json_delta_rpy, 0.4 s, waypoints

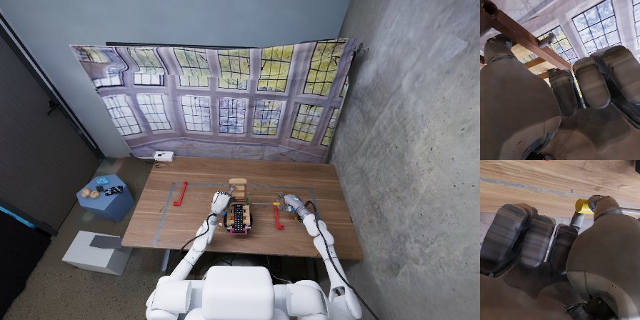R 543 -233 148, 22 50 -84, -97 11 -20, 13, tips -49 -157 229, -47 -177 229, -23 -147 130, -4 -151 127, 16 -156 123. L 563 48 235, 87 -22 -45, 47 4 88, 63, tips -75 131 225, -77 209 224, -30 149 127, -9 149 125, 11 154 120. Camera -87 5 1293, 65 0 -76, 2 -100 1

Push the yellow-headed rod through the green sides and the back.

{"right": {"position": {"x": 4.6, "y": 11.6, "z": 2.7}, "rotation": {"roll": -0.4, "pitch": -0.1, "yaw": 0.4}, "grip": 0.00, "thumb": {"thumb_x": 0.0, "thumb_y": 0.1, "thumb_z": 0.0}, "index": {"index_x": 0.2, "index_y": 0.5, "index_z": -0.2}, "ring": {"ring_x": 0.0, "ring_y": 0.1, "ring_z": 0.1}}, "left": {"position": {"x": 0.0, "y": 0.1, "z": 0.0}, "grip": 0.21, "thumb": {"thumb_x": 0.0, "thumb_y": -0.1, "thumb_z": 0.0}, "index": {"index_x": 0.2, "index_y": -0.4, "index_z": 0.0}}}
